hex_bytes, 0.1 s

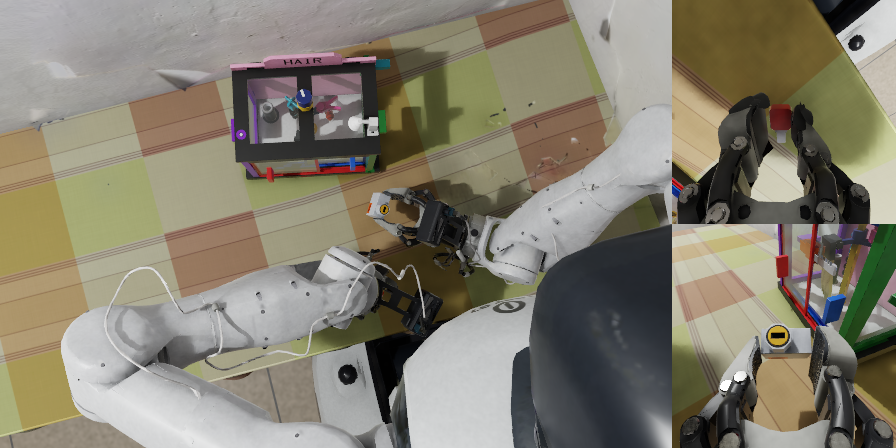R 74 1087 122, -94 10 32, 32 0 95, 45. L 67 1122 -31, 29 95 -7, -45 7 -89, 18. Camera 1185, -1 100 8, 100 1 0

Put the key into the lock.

7CE79D7FC8CF7F07D0FFF8087C27BE8A38E475BFFF
